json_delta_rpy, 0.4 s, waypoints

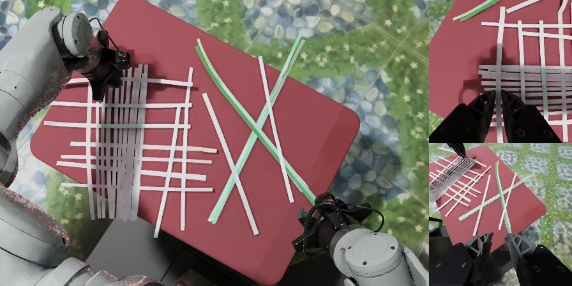R 287 -80 160, 24 44 -87, 87 -49 0, 27. L 311 416 36, 14 -21 -97, -85 -53 -1, 8. Camera 127 36 1172, 16 11 -98, 56 -83 0

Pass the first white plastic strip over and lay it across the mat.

{"right": {"position": {"x": -0.2, "y": -0.3, "z": 0.0}, "rotation": {"roll": 0.1, "pitch": 0.1, "yaw": 0.1}, "grip": 0.35}, "left": {"position": {"x": -1.5, "y": -2.2, "z": -11.2}, "rotation": {"roll": -0.5, "pitch": -0.1, "yaw": -0.9}, "grip": 0.02}}
